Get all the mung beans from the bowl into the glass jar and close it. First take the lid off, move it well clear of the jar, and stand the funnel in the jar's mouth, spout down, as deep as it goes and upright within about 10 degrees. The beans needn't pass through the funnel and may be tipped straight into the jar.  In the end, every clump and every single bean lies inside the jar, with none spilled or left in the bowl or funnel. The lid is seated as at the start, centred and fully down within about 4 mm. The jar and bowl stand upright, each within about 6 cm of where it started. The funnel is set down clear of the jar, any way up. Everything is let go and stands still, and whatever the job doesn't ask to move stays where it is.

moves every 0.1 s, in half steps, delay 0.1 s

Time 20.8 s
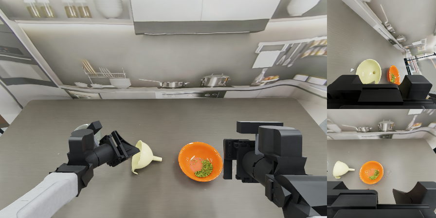C544 R553625316503570572600500496074 L473648342557543570565424494043

L513520529501494501500
L509512530504494502500
L510512529503494503500
L508512523501494501500
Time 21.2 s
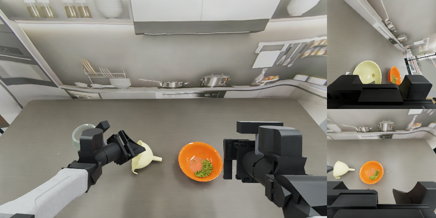C544 R553625316503570572600500496074 L476652345558543569565424494043

L503510521503494503500
L501508521503494503500
L501508521503494503500
L502506520503494503500
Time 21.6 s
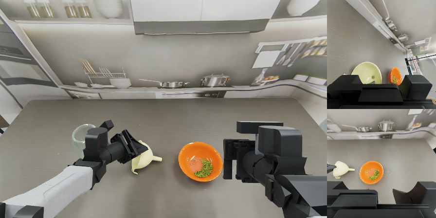C544 R553625316503570572600500496074 L478654347558544569565424494043

L501506518501494501500
L499506517501494501500
L497502514503494503500
L495502513503494503500
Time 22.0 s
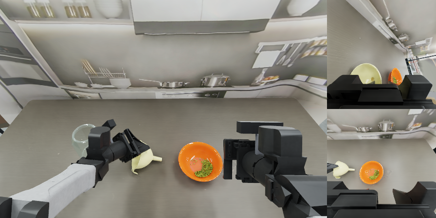C544 R553625316503570572600500496074 L480654349558544569565424494043

L494500511503494503500
L493500510503494503500
L494502508503494503500
L494502508501494501500
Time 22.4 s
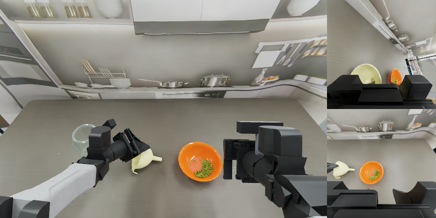C544 R553625316503570572600500496074 L480654349557544569565424494043

L494502505
L497502503
hold
hold
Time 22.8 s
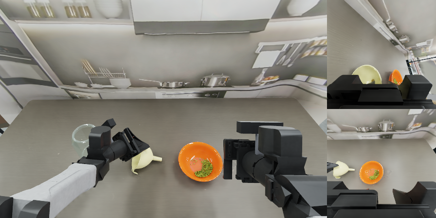C544 R553625316503570572600500496074 L479654350555544571566425495043

hold
hold
L500502497500502500460
L500502497500502500460
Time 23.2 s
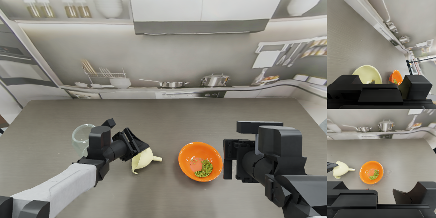C544 R553625316503570572600500496074 L479654350555544571566425496043

L500502497500502500472
L500502497500500500494
hold
hold
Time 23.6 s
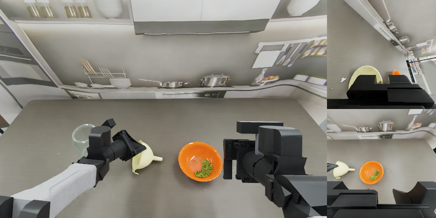C544 R553625316503570572600500496074 L479654350555544571566425496004

L500504497
L500504497
L500504497
L500504497
L500504497
L500504497
L500504497
L500504497
L500504497
L500504497
L500504497
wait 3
L500494497
L500488497
L499466499
L494446500503500503497
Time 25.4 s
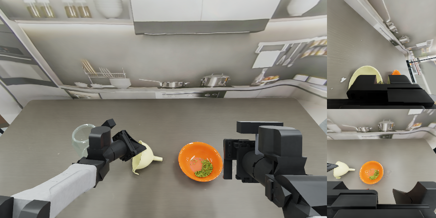C544 R553625316503570572600500496074 L479654350555543572566425495004

L481412504507498510497
L469378510516496518497
L445340524532492528497
L451348532537492523497
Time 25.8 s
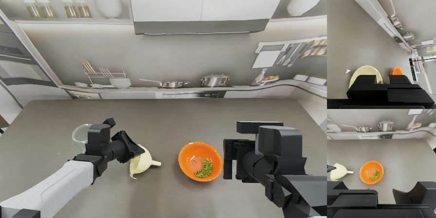C544 R553625316503570572600500496074 L478654346553552566568427503004

L439338535541490530497
L418348527534488537497
L428378523529488531497
L418358527536488535497
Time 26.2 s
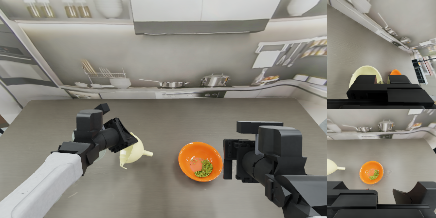C544 R553625316503570572600500496074 L471636348544553572578438498004

L407354518533488541497
L422374516529490534497
L410362518533488538497
L405376512527488541497
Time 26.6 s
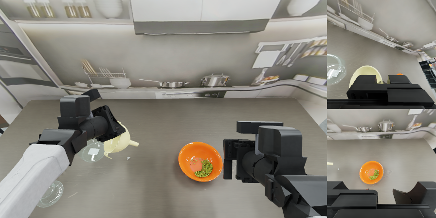C544 R553625316503570572600500496074 L462626350534554577586450497004

L395384510527488543497
L395394510525488542497
L392416507521490540497
L391430506518492540497
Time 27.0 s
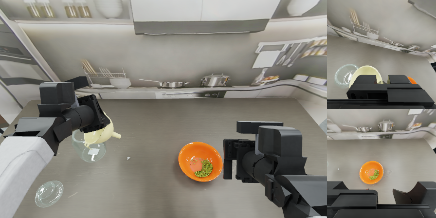C544 R553625316503570572600500496074 L451616351522555581594465498004

L392442505516492537497
L419450501513494529497
L432458503512496524497
L439464502511496520497
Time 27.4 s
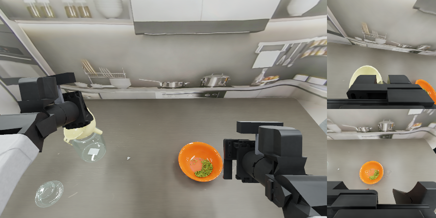C544 R553625316503570572600500496074 L436612352511554584598481500004

L438466503509496519497
L440468504509494516497
L449470504508496514497
L455472504508496512497
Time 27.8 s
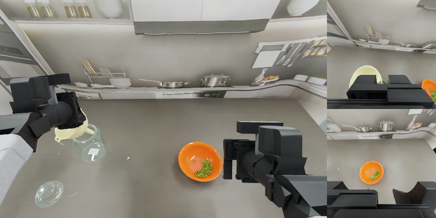C544 R553625316503570572600500496074 L430612352507554584599487500004

L463470504510496510497
L466472504508498509497
L466478504507498507497
L463480504505498509497
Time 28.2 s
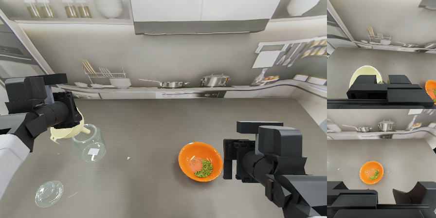C544 R553625316503570572600500496074 L427612352505553585599490501004

L462482503505496509497
L469482505507496507497
L474482505505498506497
L477484502504498504497
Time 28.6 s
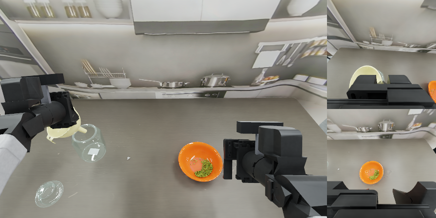C544 R553625316503570572600500496074 L425612352503553585600491501004

L479486501503498506497
L479486501503498506497
L479486501
L482486501
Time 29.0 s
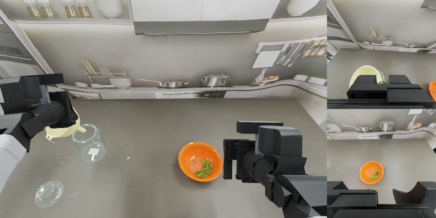C544 R553625316503570572600500496074 L424612352503552585600493501004

L490486501
L496484501
L500486503
L501490501
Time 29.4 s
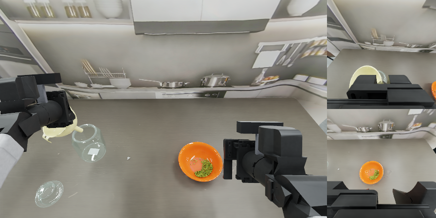C544 R553625316503570572600500496074 L422611353502552586600494502004

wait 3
L501506501
L503514503
L507532510499498501497
L511552517496498504497
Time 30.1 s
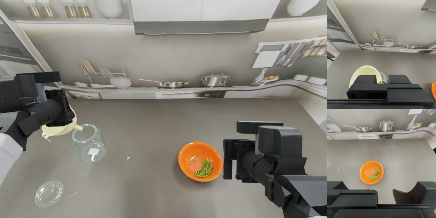C544 R553625316503570572600500496074 L422609353501550587600494502004

L518580522484496509497
L532604525473498515497
L537604528467498523497
L533584529468498527497
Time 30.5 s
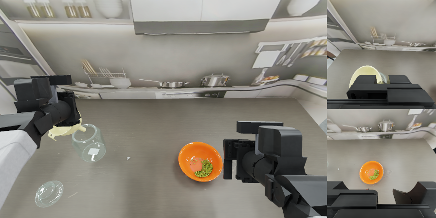C544 R553625316503570572600500496074 L425619357498556583600499503004

L516534523484498523497
L509514522489496524497
L505512517488496522497
L508518517488498519497
